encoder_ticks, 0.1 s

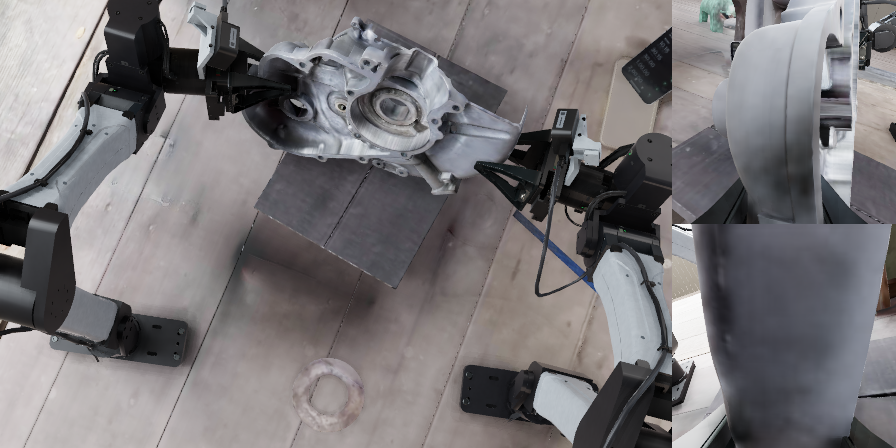R joints -6 81 37 21 -83 -4, 299 -172 226, 21 98 -5, 93 -21 -31, 38. L joints -7 96 55 18 76 10, 358 105 232, 11 -99 -9, -97 -13 20, 27. Camera 57 -12 1066, 15 2 -99, 15 -99 0
1980,2966,2471,2289,1100,2000,38,1974,3141,2678,2255,2916,2164,27

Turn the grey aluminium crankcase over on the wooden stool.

1987,2970,2512,2376,1090,1798,0,1980,3098,2669,2274,2967,2315,0
